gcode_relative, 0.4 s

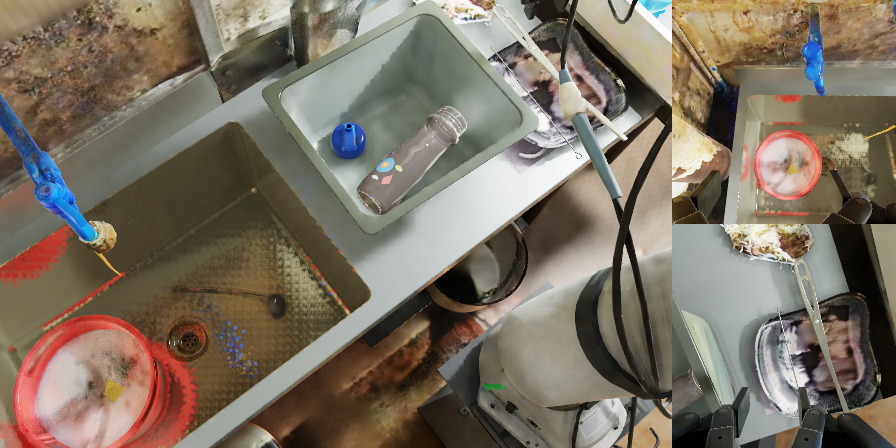R 376 -576 228, -1 1 -100, -36 -93 0, 46. L 353 323 397, 50 1 -87, 1 -100 0, 89. Camera 83 25 947, 27 -21 -94, -60 -80 0

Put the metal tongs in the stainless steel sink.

T1 G91 G1 X-3.6 Y-57.3 Z-72.7 A-0.3 B-0.8 C14.9 S39.6
